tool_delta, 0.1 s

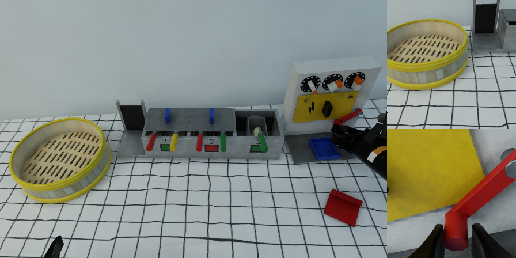R 339 514 501, -20 28 94, 93 36 9, 20. L -273 399 170, 1 27 96, 100 2 -2, 100. Camera 564, -4 70 71, 100 5 0

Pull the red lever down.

R494522499491495489499
